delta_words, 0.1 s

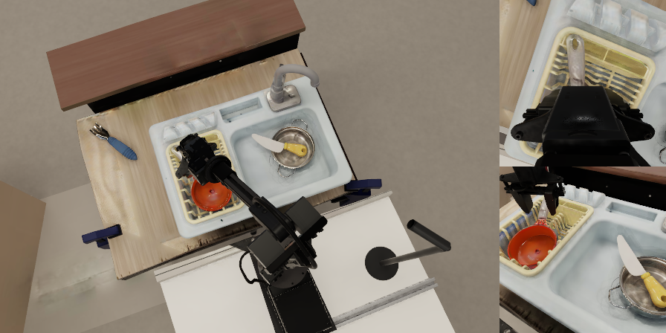R -116 905 266, -12 99 12, 75 1 66, 41. Camera 1001, 0 96 28, 100 0 0

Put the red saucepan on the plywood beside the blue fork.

R left 9 down 3 tipaway 1 open 1
